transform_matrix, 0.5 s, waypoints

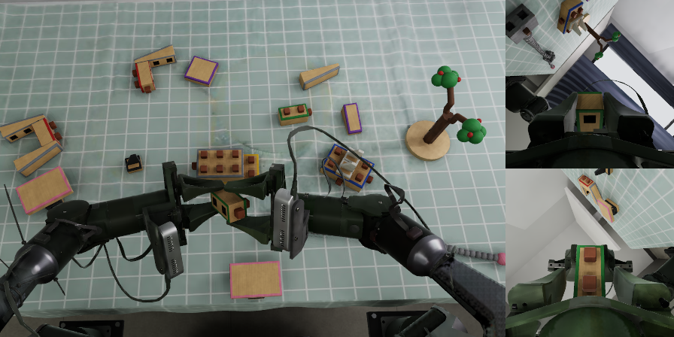R 203 12 221, 21 95 -21, -66 -2 -75, 55. L 223 38 202, 25 -95 -19, 67 3 74, 31. Camera 3 -12 856, 38 -1 -93, -3 -100 0
right matrix: 0.719 -0.662 0.212 0.203 -0.296 -0.015 0.955 0.012 -0.629 -0.749 -0.207 0.221; gripper: 0.055
left matrix: 0.698 0.670 0.252 0.223 0.317 0.026 -0.948 0.038 -0.642 0.742 -0.194 0.202; gripper: 0.031

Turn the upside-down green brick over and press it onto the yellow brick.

right matrix: 0.708 -0.675 0.206 0.204 -0.295 -0.017 0.955 0.012 -0.641 -0.738 -0.211 0.217; gripper: 0.015
left matrix: 0.699 0.668 0.254 0.223 0.317 0.028 -0.948 0.038 -0.641 0.743 -0.193 0.202; gripper: 0.000
